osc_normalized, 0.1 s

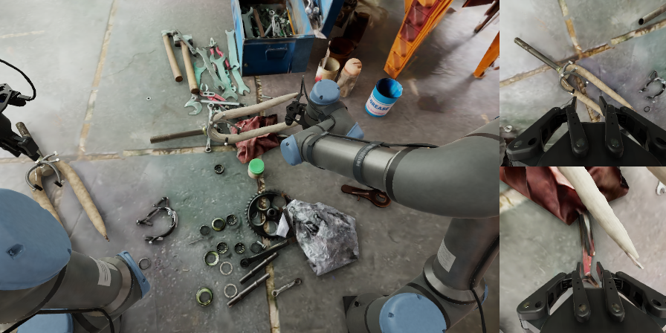R 593 -265 -3, 13 -6 -99, 89 -42 15, 35. L 427 570 181, -1 0 -100, -26 -97 1, 48. Camera 12 -6 880, 47 -4 -88, -2 -100 4

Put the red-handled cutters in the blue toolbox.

[-0.001, 0.000, -0.007, 0.000, 0.000, 0.000, 0.18, 0.000, 0.000, 0.000, 0.000, 0.000, 0.000, -0.10]
